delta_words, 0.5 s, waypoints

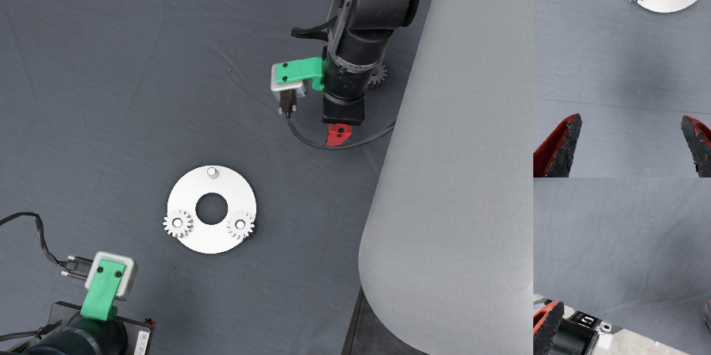R 93 663 230, -9 98 -20, 4 21 98, 90. L -175 625 -44, 4 98 19, 97 0 -23, 69. Camera 779, 0 98 21, 100 0 0

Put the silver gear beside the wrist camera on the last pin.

R close 1 L left 7 up 13 near 17 ccw 1 open 1
